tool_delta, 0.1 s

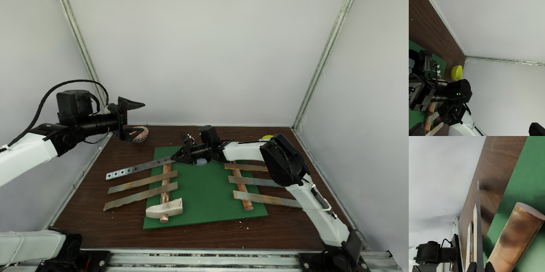R -125 563 533, -96 29 -8, 24 91 34, 5. L -216 338 510, 70 25 67, 18 -97 17, 88. Camera 665, 1 63 77, 100 -1 0

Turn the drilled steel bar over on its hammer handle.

R513466491502502439495 L500500500500500500501
